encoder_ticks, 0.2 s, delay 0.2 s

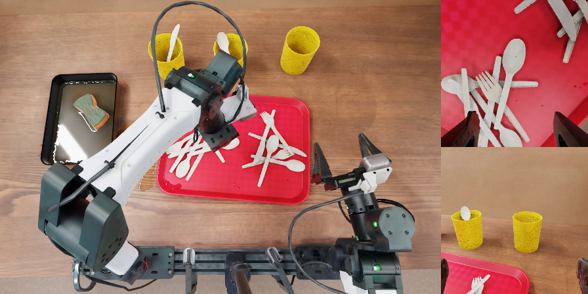R joints 0 1 2 0 -11 0, 234 -217 204, 98 18 2, 18 -98 -1, 95. L joints -34 103 84 -64 6 25, 291 34 130, 5 -16 -99, -86 -51 4, 57. Camera 55 30 790, 29 0 -96, -2 -100 -1
2051,2061,2069,2051,1921,2051,95,1664,3219,3007,1323,2111,2330,57

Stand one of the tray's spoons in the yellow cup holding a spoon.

2051,2061,2069,2051,1921,2051,95,1596,3426,3299,1145,2039,2393,56
